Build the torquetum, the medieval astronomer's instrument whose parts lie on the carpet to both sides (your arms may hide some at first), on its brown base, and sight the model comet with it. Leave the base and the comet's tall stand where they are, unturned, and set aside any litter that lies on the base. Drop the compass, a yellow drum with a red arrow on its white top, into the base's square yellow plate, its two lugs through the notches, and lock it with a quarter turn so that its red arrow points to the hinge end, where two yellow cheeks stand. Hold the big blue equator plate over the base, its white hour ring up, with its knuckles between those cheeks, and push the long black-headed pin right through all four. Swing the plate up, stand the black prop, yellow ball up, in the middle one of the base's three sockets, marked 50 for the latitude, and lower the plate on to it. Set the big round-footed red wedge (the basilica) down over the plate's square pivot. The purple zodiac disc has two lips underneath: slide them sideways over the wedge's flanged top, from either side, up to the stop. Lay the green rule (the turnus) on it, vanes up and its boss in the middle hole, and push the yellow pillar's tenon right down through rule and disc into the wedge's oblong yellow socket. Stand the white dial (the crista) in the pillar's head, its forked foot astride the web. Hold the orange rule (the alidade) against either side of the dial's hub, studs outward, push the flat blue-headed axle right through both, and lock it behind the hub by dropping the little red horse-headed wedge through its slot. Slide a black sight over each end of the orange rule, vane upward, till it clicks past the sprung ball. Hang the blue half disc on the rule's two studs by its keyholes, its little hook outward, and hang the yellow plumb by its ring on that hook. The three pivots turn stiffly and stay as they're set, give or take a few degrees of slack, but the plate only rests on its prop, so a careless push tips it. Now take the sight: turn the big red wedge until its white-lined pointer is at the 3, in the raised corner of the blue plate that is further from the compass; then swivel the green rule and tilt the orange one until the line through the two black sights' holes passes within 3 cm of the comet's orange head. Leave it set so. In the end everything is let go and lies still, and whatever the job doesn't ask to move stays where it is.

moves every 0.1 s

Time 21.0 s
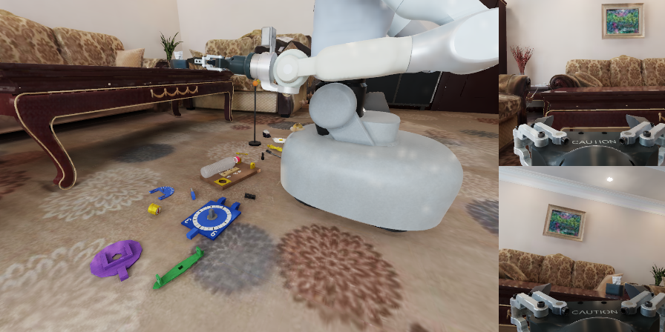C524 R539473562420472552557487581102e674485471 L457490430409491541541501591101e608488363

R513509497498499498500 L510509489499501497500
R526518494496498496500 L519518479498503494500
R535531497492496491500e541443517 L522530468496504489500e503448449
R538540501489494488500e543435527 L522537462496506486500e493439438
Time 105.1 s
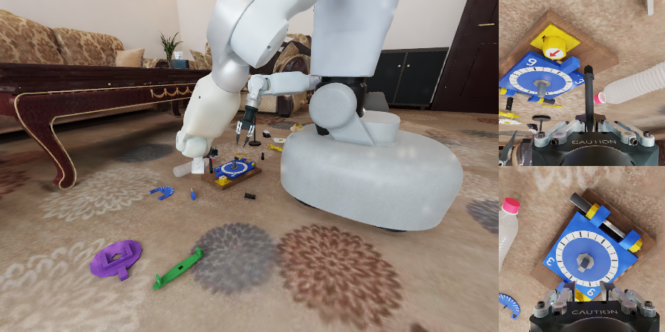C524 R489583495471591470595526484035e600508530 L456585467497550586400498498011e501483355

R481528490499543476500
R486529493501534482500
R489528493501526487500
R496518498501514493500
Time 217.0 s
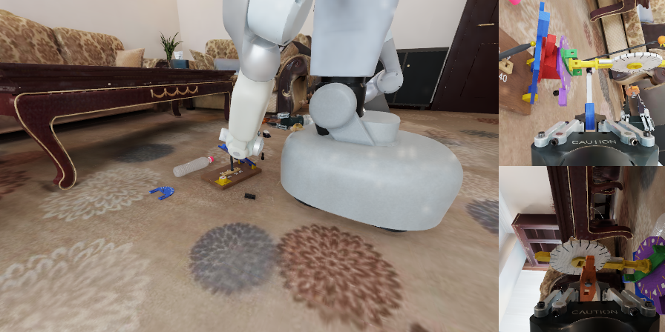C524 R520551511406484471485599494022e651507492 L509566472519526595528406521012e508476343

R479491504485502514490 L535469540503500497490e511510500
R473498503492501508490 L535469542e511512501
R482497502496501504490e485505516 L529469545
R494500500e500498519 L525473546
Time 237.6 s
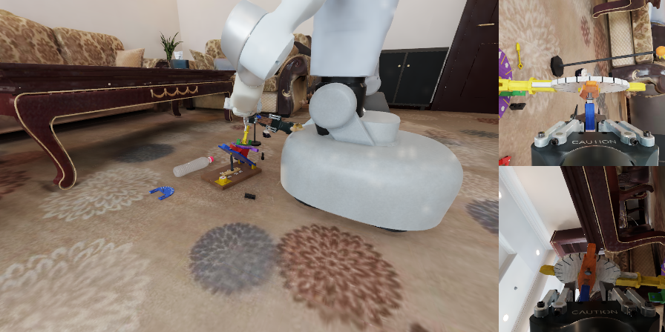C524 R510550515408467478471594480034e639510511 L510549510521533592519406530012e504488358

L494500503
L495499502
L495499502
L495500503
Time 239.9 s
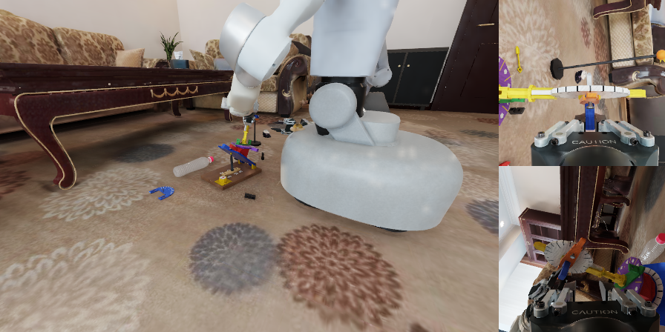C524 R532564521405491470483596523034e654500519 L507549512521533592519406530012e503489360

R532531508540495491500
R530532509539492493500
R529534508538489492500
R527536509538486493500
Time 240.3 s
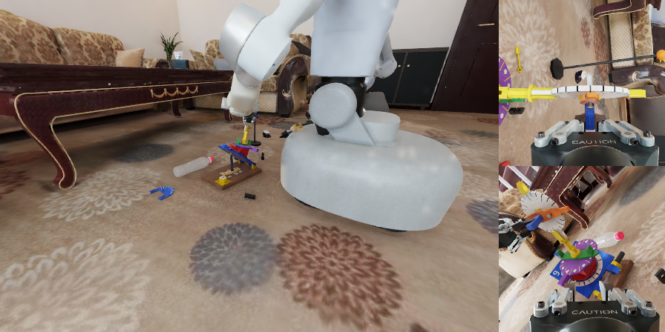C524 R544579525411524462487568572034e661490528 L507549512521533592519406530012e503489360

R527536504536484494500
R525537505535481494500
R523537504534479494500
R518536505532476495500
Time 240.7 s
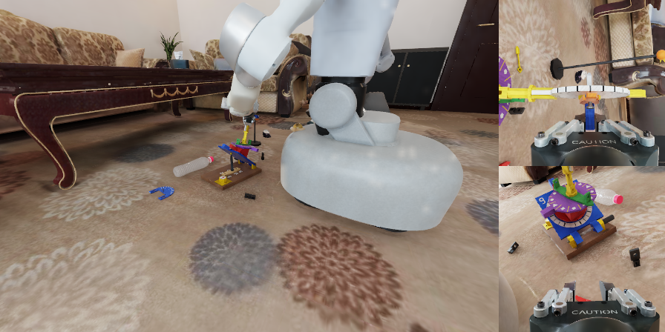C524 R555596528427554458467526591034e661484536 L507549512521533592519406530012e503489360

R516536501530474495500
R507531500524478496500
R501527495517482497500
R498515496508491499500e492509498
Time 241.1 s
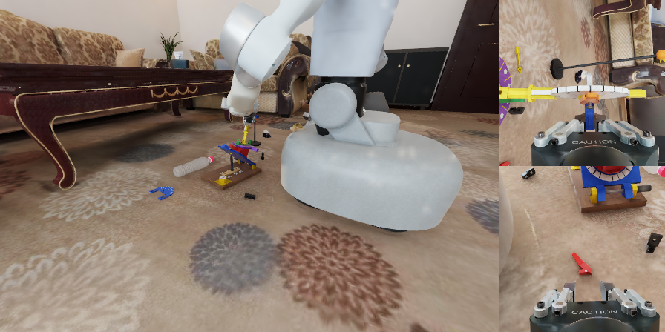C524 R559608528442571459442500581034e657485540 L507549512521533592519406530012e503489360

R498504497e498505496
hold
hold
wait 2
L499500499499504499490
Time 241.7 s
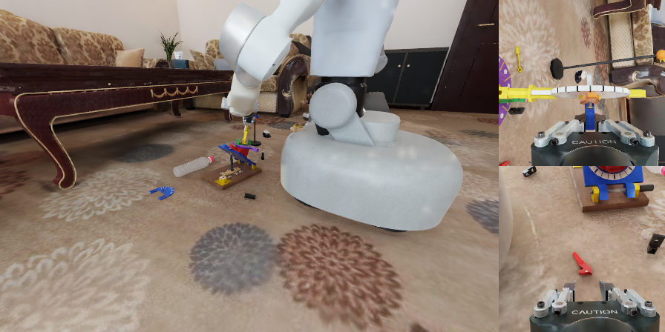C524 R558609528443571459441500581034e656486539 L507549512522534592519406530012e503488360

L499499498498508498490
L497499498498510498490
L498499498498511498490
L498500498497512498490
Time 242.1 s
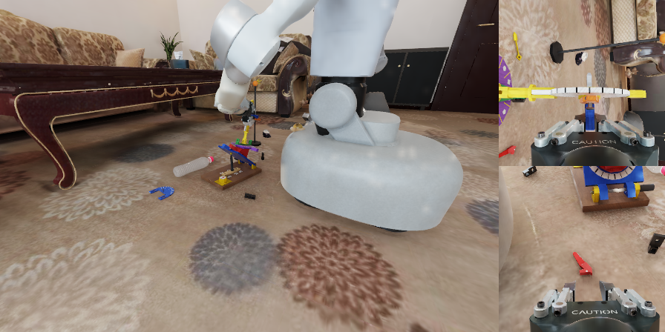C524 R558609528443571459441500581034e656486539 L507548510537536586520407530012e497486364

L497500498497513497490e473485522
L497499499497514497490e465477527
L497500498497515498490
R494506495500502500500 L497500498497514498490
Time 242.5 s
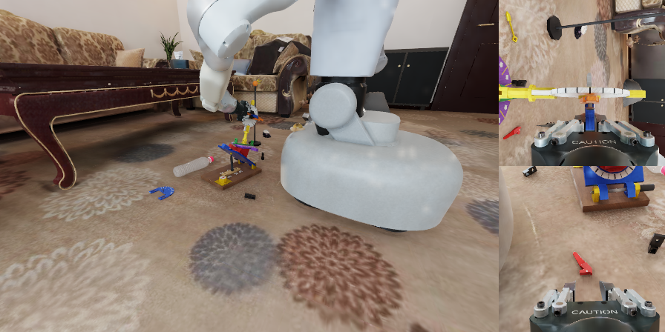C524 R558609527443571459442500581034e656486539 L506548509555537575522407529012e484476376

R488511491500503500500 L496500498496513498490
R490509491 L497500499497509499490e472461538
R493508495501501500500 L497500499498507500490
R493508497 L499500498499506499490
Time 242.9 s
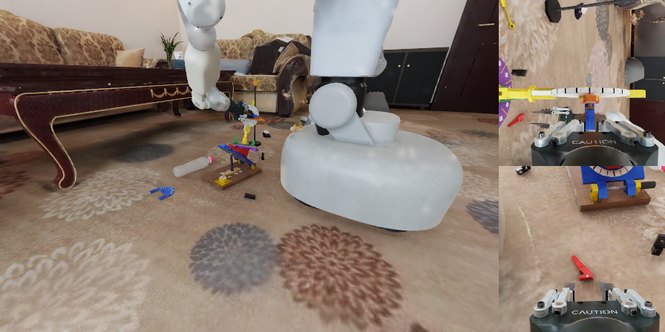C524 R555613525442571461444499583034e655489536 L506548508564537567523407530012e473461390

R493507494500501501500 L498500499499505500490
R494506496 L499500499499505499490e492480527
R497506497 L499500500499504499490e493482525
R495505498 L498500500498504500490
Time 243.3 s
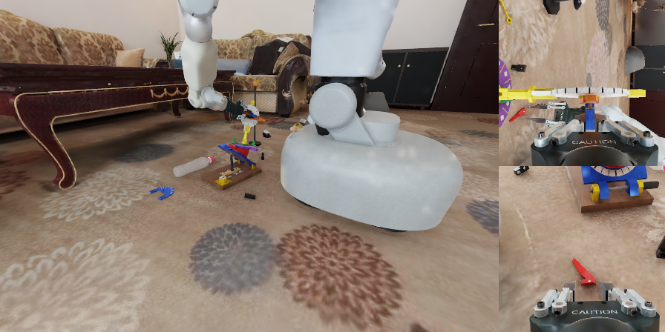C524 R552615522441571461444499583034e653492535 L506548508569537562524407529012e470454400

R495505498 L498499499498505500490
R495505497 L498499499499506500490e497482533
R497505498 L498500500499505500490
R499503500
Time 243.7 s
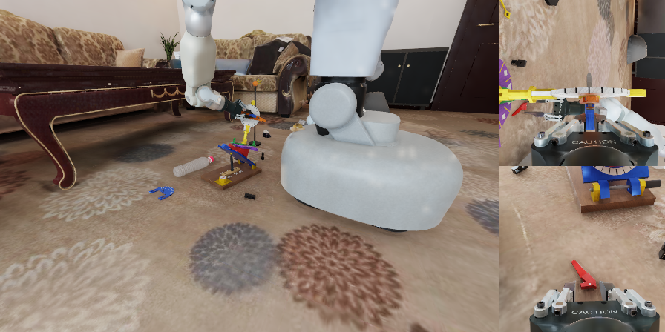C524 R550617521441571461445499583034e651494534 L505547508573538557525408529012e469449410

hold
hold
hold
R500502501
R500502501
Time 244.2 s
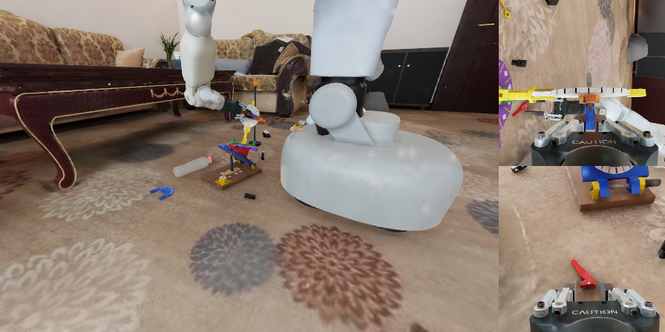C524 R550617522441571461445499583034e651494534 L505547508573538556525408529012e469449410

R500503500
R500503499
R500503499
R500502499
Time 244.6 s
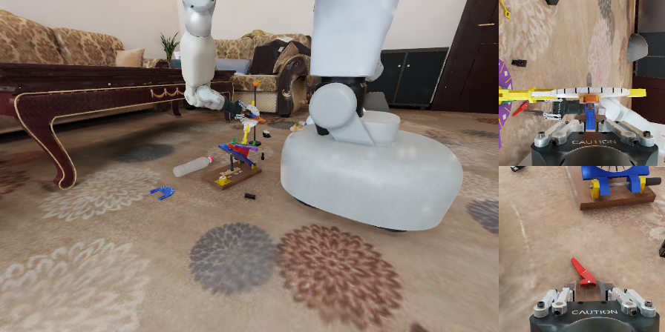C524 R550618522441571461445499583034e650495533 L505547508573538556525408529012e469449411

R500500500
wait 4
R500500500
R500500500500500500466
R500500500500500500466
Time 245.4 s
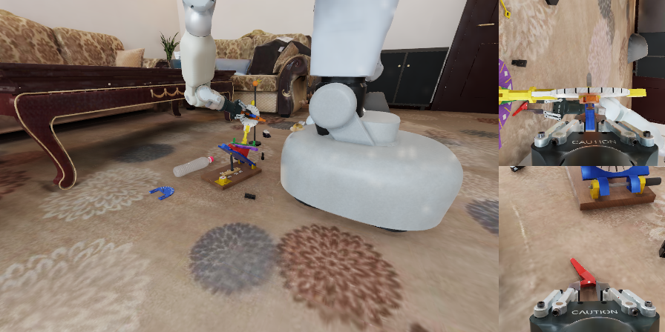C524 R550618521441571461445499583022e650495533 L505547508573538556525408529012e469449411

R500500500500500500477
R500500500500500500479
R500500500500500500479
R500500500500500500479
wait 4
R501490504503494504490
R502481508506488507490
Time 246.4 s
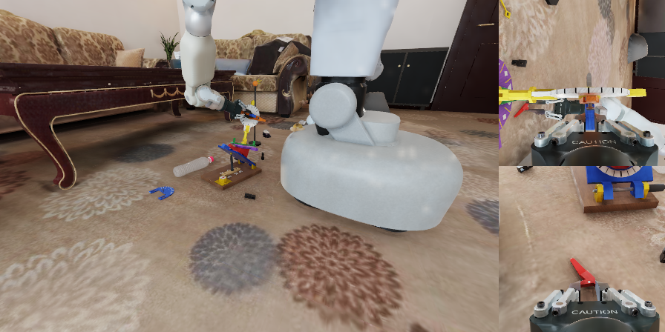C524 R551616522441570460440495580022e650493535 L505547508573538556525408529012e469449411

R488475522516480514490
R472471528524474521490
R464463526526472526490
R467460520525470527490
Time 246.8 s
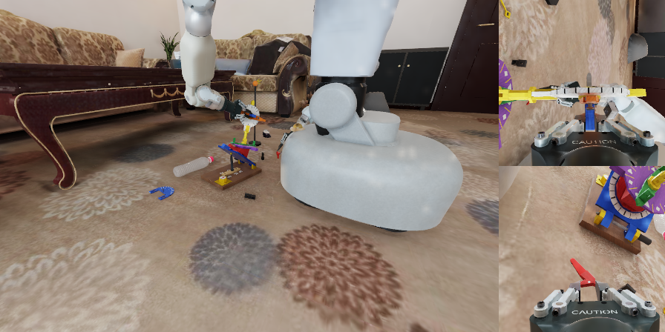C524 R541603532435564459424450542022e648489543 L505547508573538556525408529012e469449411

R466457510523470528490
R463453505522471529490
R467450502520472530490e484488522
R470446504519473531490e481483527
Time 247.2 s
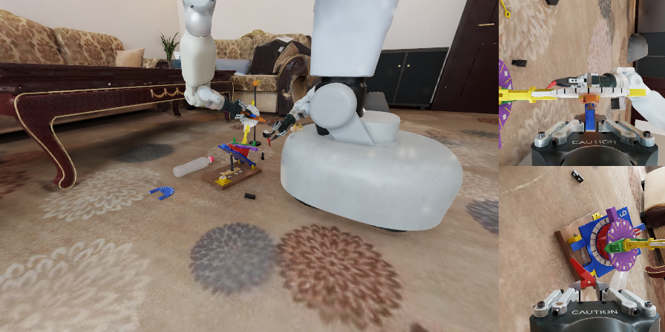C524 R527583534430549448449415489022e642486550 L505547508573538556525408529012e469449411

R476447503520473531490
R476446502520474532490
R477444500519475533490
R478443501518475534490e474488519
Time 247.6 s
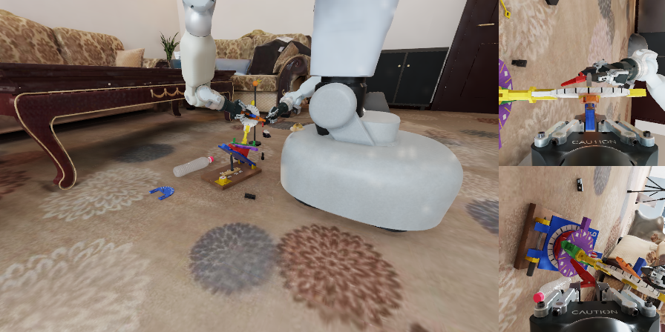C524 R518563533433535435497410456022e635481557 L505547508573538556525408529012e469449411

R484445497516474533490e472489517
R489448495516474531490
R480454489510483517490
R469457483503492505490
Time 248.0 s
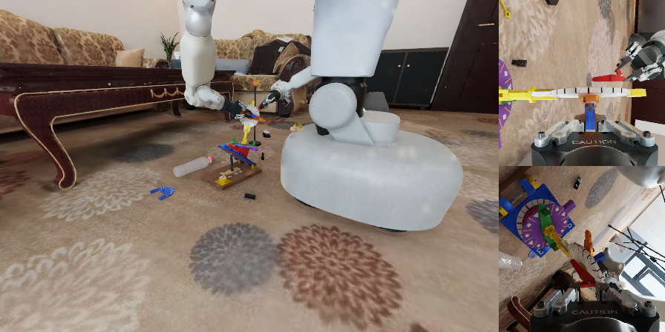C524 R510539530446526420547430446022e625477563 L505547508573538556525408529012e469449411

R470470476501495502490
R474485476
R486495485
R496497494
